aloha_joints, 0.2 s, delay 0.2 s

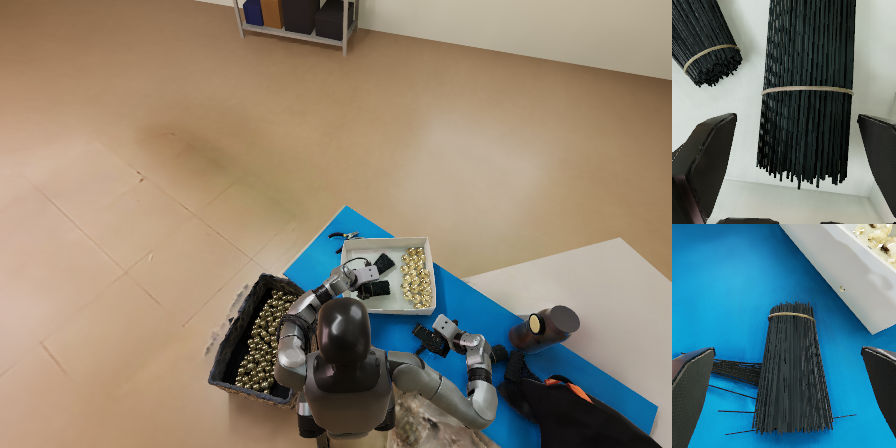R joints 39 -59 -29 -11 30 0 61, 138 -282 79, 42 51 -75, 76 -65 -1, 81. L joints -75 10 -50 25 -11 59 -47, 309 -84 51, 7 -52 -85, -99 -16 1, 69. Camera -157 37 1233, 53 -2 -85, -3 -100 0
[-1.313, 0.174, -0.875, 0.436, -0.197, 1.038, -0.825, 0.84, 0.674, -1.035, -0.503, -0.187, 0.522, -0.006, 1.071, 0.99]

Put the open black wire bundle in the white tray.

[-1.333, 0.190, -0.869, 0.401, -0.202, 1.074, -0.842, 0.85, 0.613, -1.019, -0.428, -0.125, 0.478, -0.039, 1.057, 0.88]
